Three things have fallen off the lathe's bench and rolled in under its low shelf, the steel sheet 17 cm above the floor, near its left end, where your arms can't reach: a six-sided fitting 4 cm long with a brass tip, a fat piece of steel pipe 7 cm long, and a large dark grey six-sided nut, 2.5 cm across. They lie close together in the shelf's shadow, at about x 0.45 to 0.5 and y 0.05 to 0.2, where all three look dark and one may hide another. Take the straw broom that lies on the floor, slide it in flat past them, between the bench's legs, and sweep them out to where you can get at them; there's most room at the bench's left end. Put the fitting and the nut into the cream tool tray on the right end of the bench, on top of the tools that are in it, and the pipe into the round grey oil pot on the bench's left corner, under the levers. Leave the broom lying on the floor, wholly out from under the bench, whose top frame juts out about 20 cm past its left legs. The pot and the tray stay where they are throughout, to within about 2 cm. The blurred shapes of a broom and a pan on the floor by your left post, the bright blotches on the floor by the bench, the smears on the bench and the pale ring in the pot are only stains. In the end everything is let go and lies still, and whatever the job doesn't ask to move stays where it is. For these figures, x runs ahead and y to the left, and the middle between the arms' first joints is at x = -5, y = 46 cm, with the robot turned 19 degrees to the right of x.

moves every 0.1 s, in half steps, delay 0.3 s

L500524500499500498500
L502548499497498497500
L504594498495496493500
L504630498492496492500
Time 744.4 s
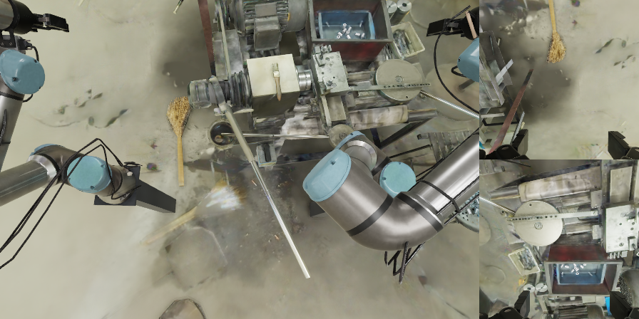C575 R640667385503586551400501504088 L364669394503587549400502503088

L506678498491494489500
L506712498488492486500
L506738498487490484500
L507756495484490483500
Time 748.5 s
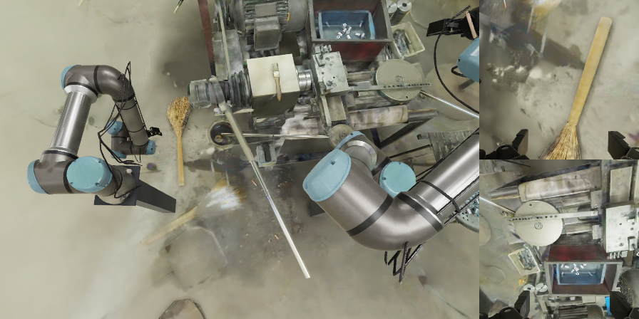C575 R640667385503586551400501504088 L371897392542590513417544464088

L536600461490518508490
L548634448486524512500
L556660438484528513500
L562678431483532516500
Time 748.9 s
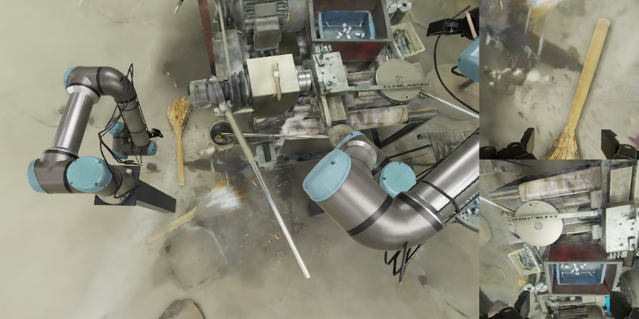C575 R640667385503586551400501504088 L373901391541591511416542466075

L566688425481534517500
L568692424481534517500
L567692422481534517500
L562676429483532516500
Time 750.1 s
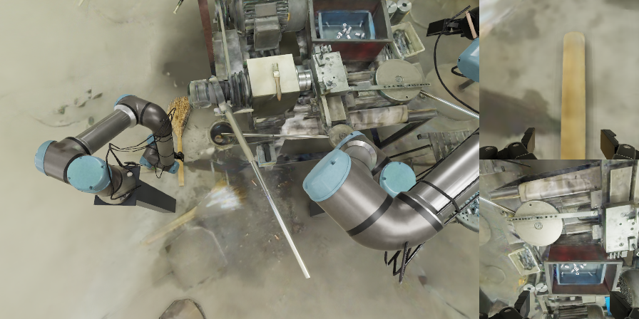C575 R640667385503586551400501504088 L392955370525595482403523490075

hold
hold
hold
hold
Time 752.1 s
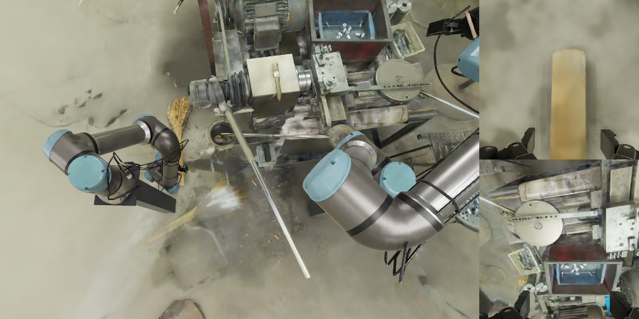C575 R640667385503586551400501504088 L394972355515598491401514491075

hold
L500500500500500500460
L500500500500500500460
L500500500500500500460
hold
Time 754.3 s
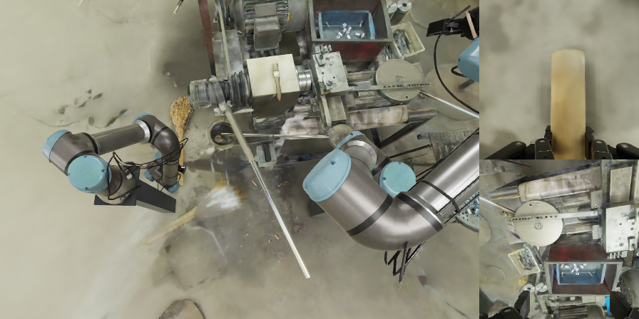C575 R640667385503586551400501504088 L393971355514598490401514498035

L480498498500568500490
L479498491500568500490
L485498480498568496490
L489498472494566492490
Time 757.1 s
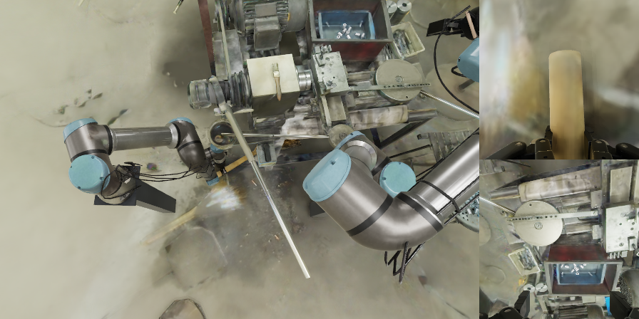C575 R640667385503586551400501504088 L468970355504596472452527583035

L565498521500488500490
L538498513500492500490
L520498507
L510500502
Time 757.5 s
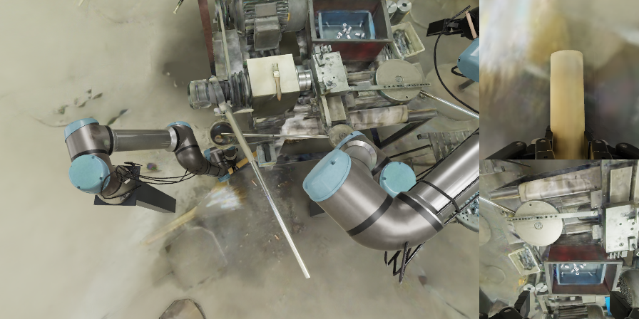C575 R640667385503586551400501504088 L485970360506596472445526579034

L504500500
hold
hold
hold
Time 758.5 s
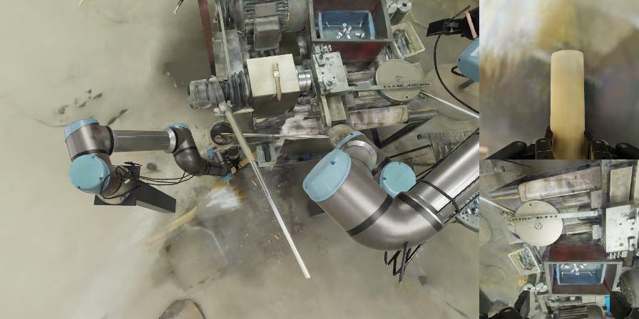C575 R640667385503586551400501504088 L489969361507596473443527577034

L545498468499442498490
L554498454499432498490
L560498441499424498490
L557500429499420498490
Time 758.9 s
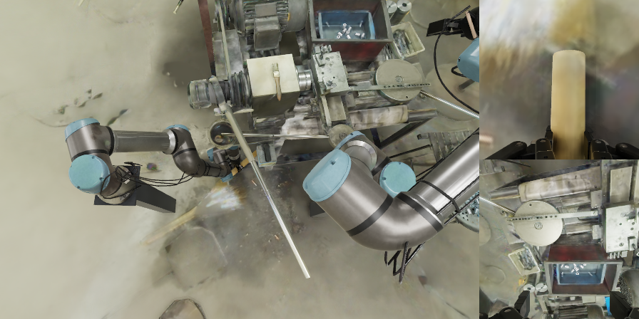C575 R640667385503586551400501504088 L492970359511596473434527570034

L554500421500420500490
L544500419500422500490
L534500419500426500490
L520500427500430500490
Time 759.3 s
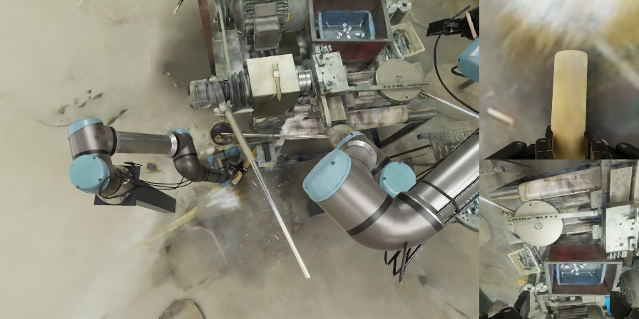C575 R640667385503586551400501504088 L499969352519596477416528547034

L508500436500434500490
L496500448500440500490
L489498459499444498490
L481498469501446497490
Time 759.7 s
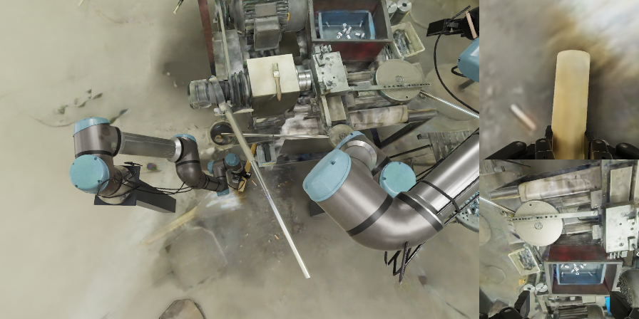C575 R640667385503586551400501504088 L503969343525596484406527518034

L471498477501450497490
L461498484500452500490
L455496486500454500490
L447496487500456500490
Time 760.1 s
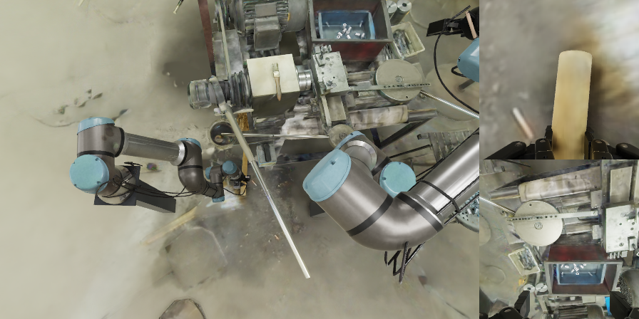C575 R640667385503586551400501504088 L502970337528596491404528495035

L441496488500458500490
L436498486500458500490
L431498485502460499490
L428498482502460499490
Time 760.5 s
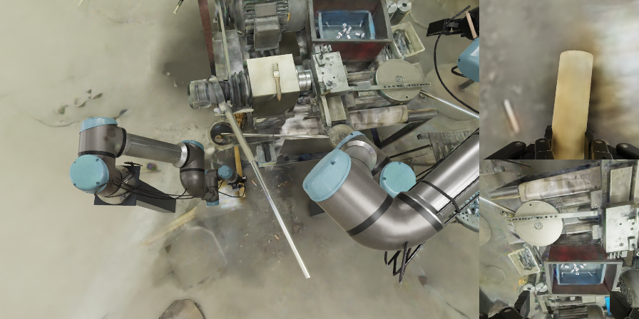C575 R640667385503586551400501504088 L497970335529596496407527477035

L425496481502460499490
L422496478499462498490
L421496476499462498490
L419496473499464498490
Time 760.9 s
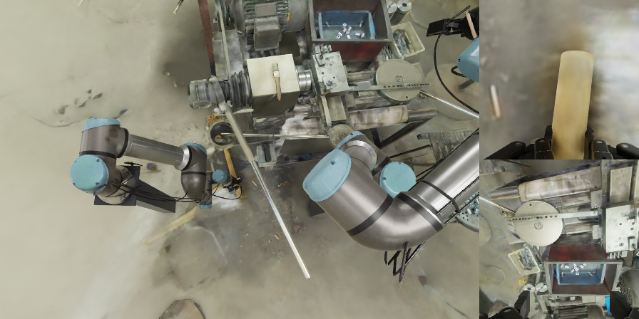C575 R640667385503586551400501504088 L488970333529596502412528461035

L414498471500464500490
L413500469500464500490
L413500469500464500490
L419498471500468500490
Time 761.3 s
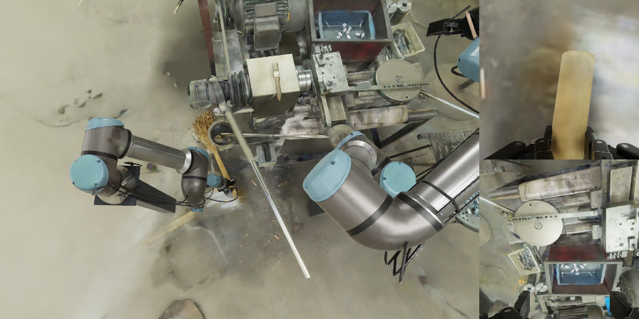C575 R640667385503586551400501504088 L479969330529595506419528448036

L426498472500470500490
L436498477500474500490
L446498479500478500490
L456498483502482499490
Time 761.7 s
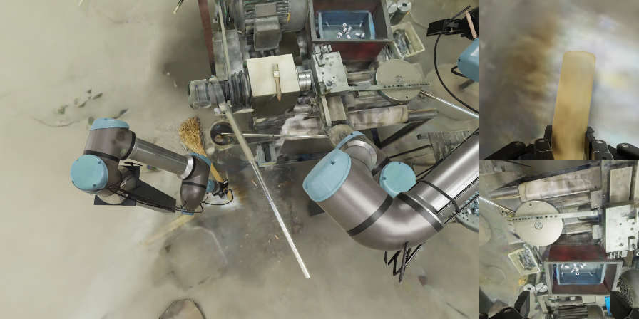C575 R640667385503586551400501504088 L469969326528596510428528437036

L462500486502486499490
L473500492502502499490
L481500497500518500490
L488500503500538500490
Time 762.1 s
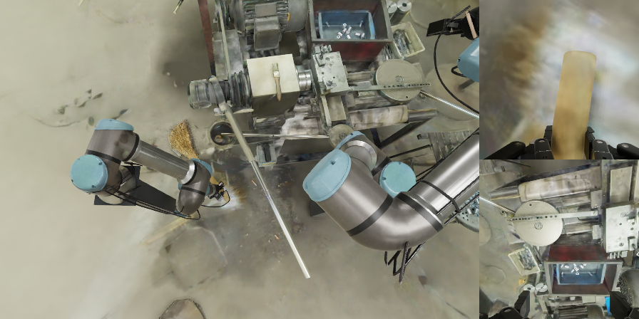C575 R640667385503586551400501504088 L462969323527596513434528430036

L493500505500554500490
L497502508500558500490
L498502510500556500466
L498502512500550500467
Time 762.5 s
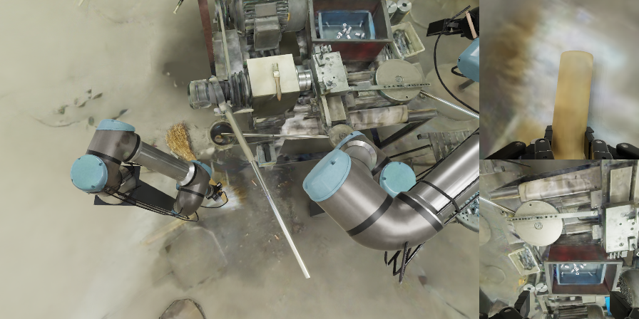C575 R640667385503586551400501504088 L459969322527595512431528434035

L498502512500546500467
L498500512500538500490
L499500509499530498490
L499500507499520498490
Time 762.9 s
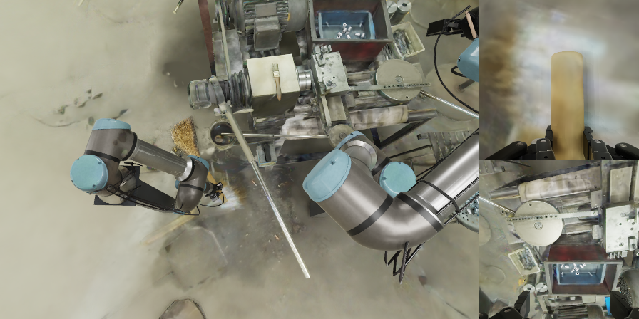C575 R640667385503586551400501504088 L459970323529596505417528451033

L500500504499512498490
L501500502500506500490
L501498502
hold
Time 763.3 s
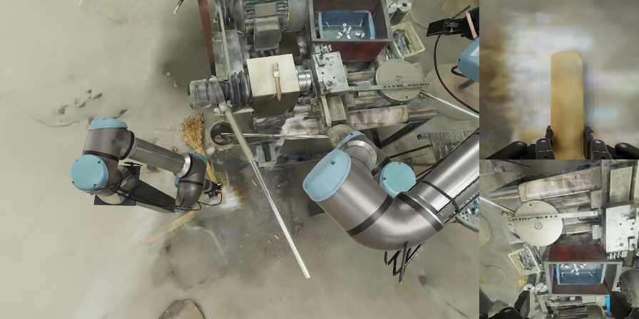C575 R640667385503586551400501504088 L459970324529596501411528463033

hold
hold
hold
hold
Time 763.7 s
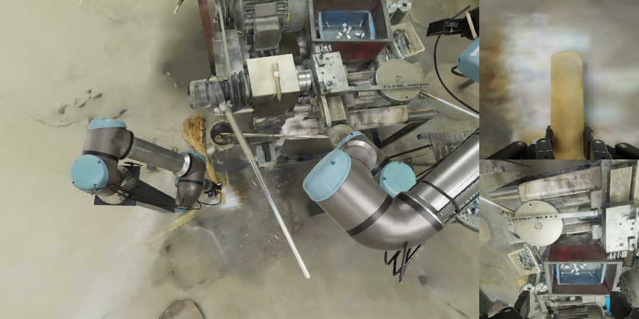C575 R640667385503586551400501504088 L458970325529596500411528465033

hold
hold
L500500500500500500527
L500500500500500500527
L495480504499500498527
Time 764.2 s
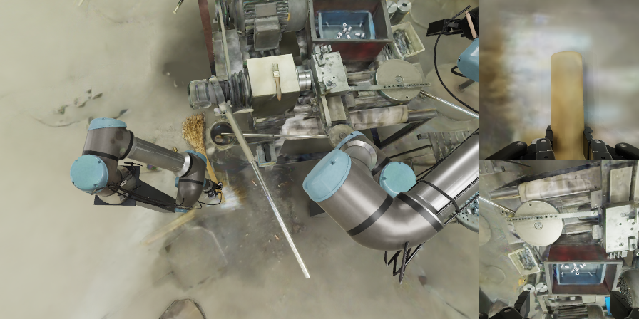C575 R640667385503586551400501504088 L459970325529596500411527465033

L490460508498500494527
L471434529496498491520
L453414550493496488500
L422426589489492485500
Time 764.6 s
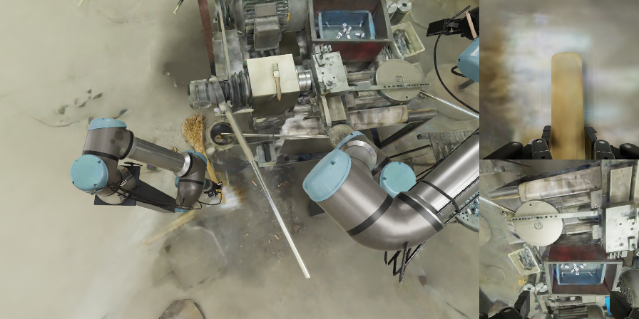C575 R640667385503586551400501504088 L458969325529596500411528465048

L396442621489488483500
L369460649488482488500
L348470667491478493500
L330470670497472508500
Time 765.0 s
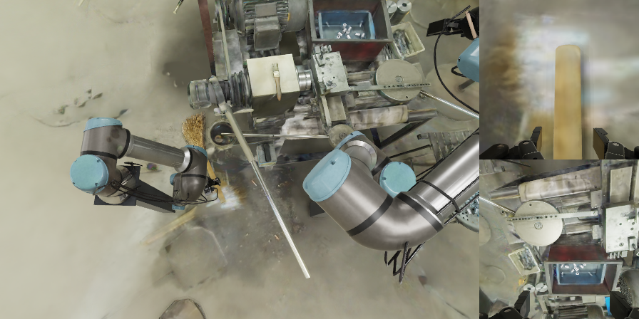C575 R640667385503586551400501504088 L453961331534594498413530462060

L315468670503466523500
L304462664508462540500
L298456660511458552500
L297452653514456559500
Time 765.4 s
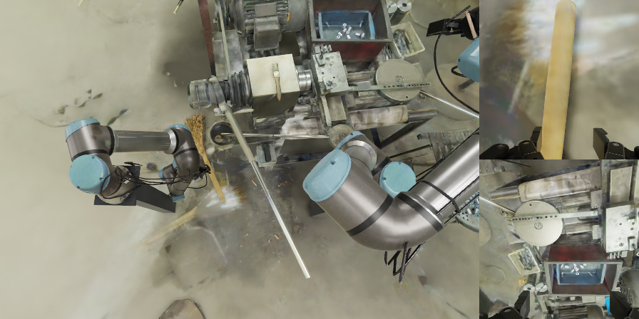C575 R640667385503586551400501504088 L436957350536593498417531453060

L298450649513456564500
L315452633514460559500
L333456619511464554500
L367464592509472542500
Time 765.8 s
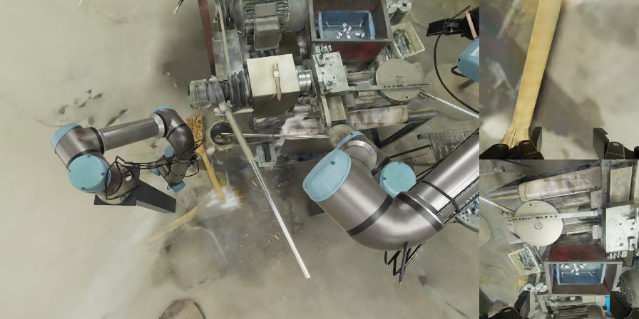C575 R640667385503586551400501504088 L413952370517598507422518440060

L395472571507478534500
L430482546505486522500
L458488528504492514500
L478494515500496506500
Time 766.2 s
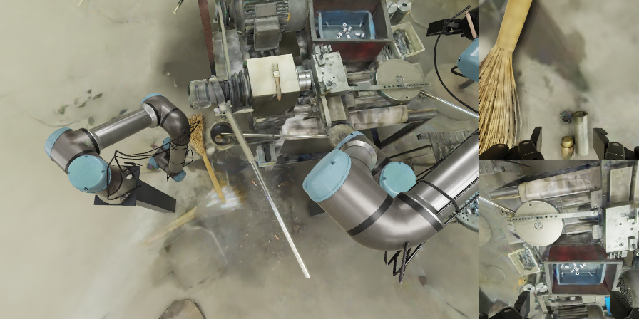C575 R640667385503586551400501504088 L393947385493599513429504429060

L488496507
L495498504
hold
hold
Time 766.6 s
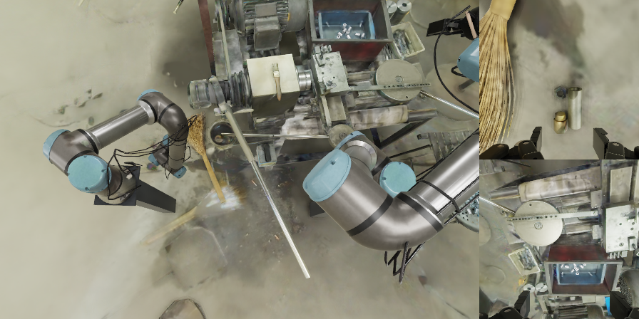C575 R640667385503586551400501504088 L387945389485598514433500426060

hold
hold
hold
L504508498501488497500
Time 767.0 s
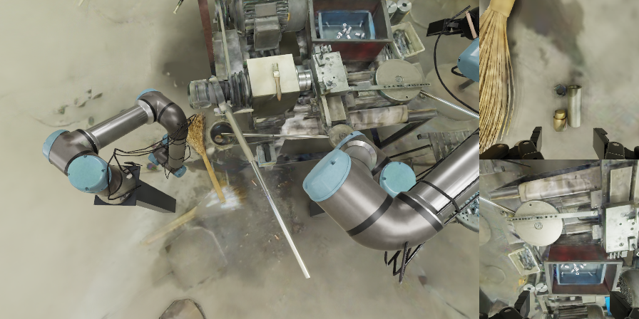C575 R640667385503586551400501504088 L386945390485598514433500426060

L506516498500476496500
L509528496499456492500
L511540495497438488500
L515550494496422484500
L517556493495412483500
L518560492494406481500
L519560494495404478500
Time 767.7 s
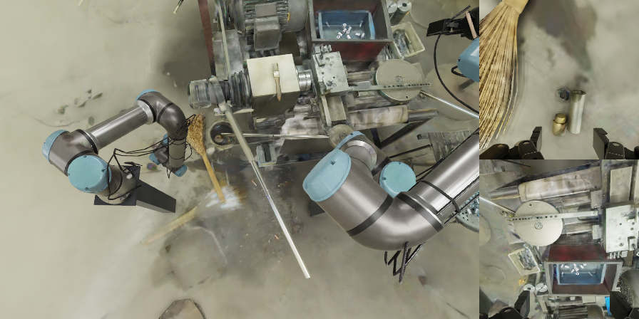C575 R640667385503586551400501504088 L387948390486598511445501416060

L519562494496404480500
L519562494496406480500
L515576494495418483500
L513590495496430484500
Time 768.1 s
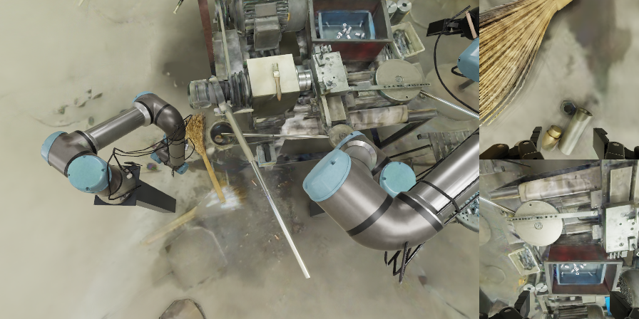C575 R640667385503586551400501504088 L390954389491600505480503402060

L508592494496452491500
L505588496498468494500
L501564497498482496500
L499542498499492498500
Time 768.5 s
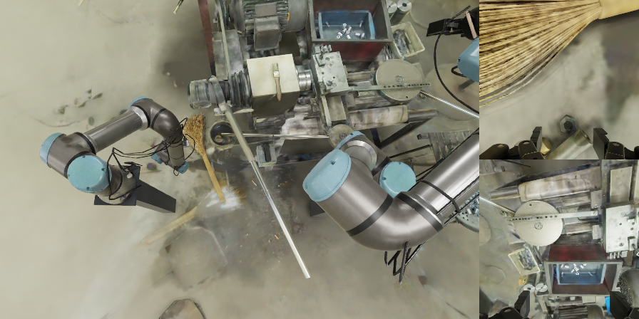C575 R640667385503586551400501504088 L392963389498600501516501401060

L498524496
L498512496
L498506496
L498504496
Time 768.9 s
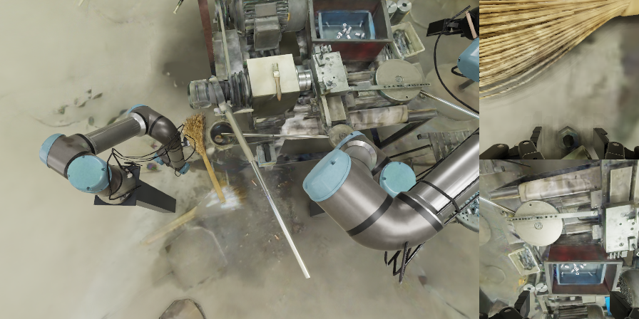C575 R640667385503586551400501504088 L392971389500600500525500403060

L499502498
hold
hold
hold
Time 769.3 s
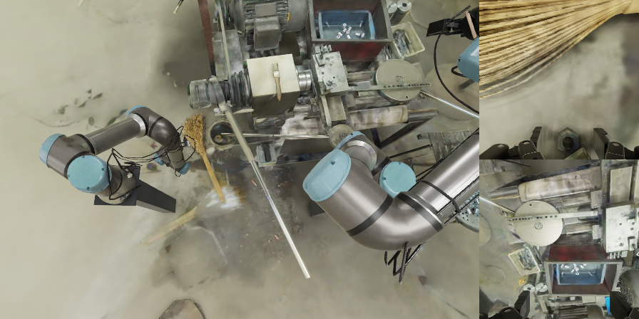C575 R640667385503586551400501504088 L392973389500600500525500403060

hold
L500500500500500500460
L500500500500500500460
L500500500500500500460
hold
L500500500500500500460
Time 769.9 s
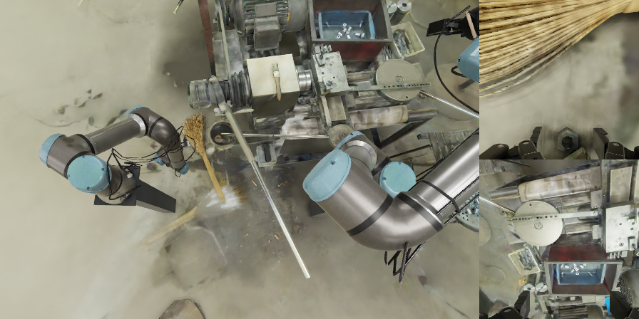C575 R640667385503586551400501504088 L392973389500600500526500403060

L500500500500500500472
L500500500500500500478
L500500500500500500478
L500500500500500500478
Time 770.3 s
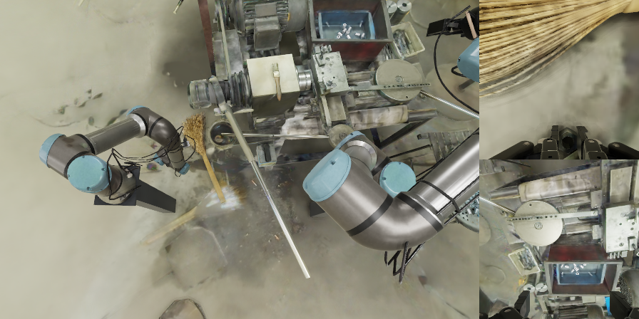C575 R640667385503586551400501504088 L392973389500600500526500403023

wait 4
L498474501
L497448499
L494394500500504500490
L490348502500508500490
L480296504500526500490
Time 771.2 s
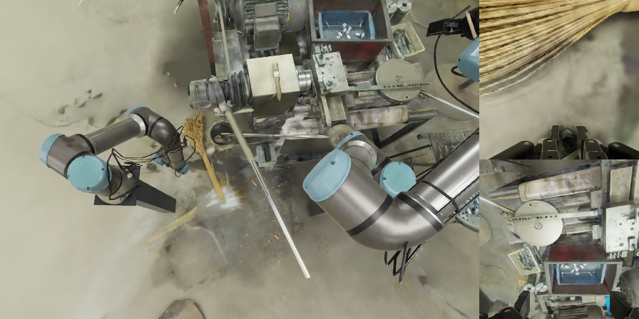C575 R640667385503586551400501504088 L392972388500600500526500403023

L467256505500542500490
L457230507502562499490
L449214508502576499490
L445206508502586499490
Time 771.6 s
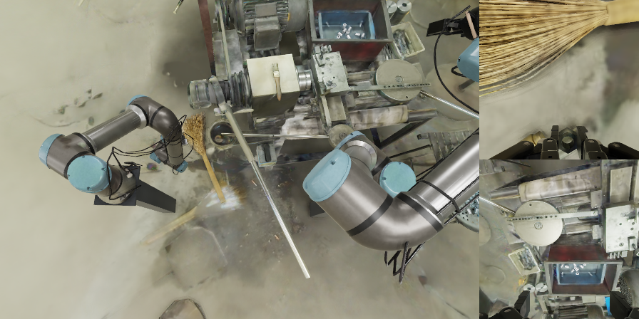C575 R640667385503586551400501504088 L391956388500600499521499402023

L442202507500592500490
L442202507500596500490
L444202506500598500490
L448200506500598500490
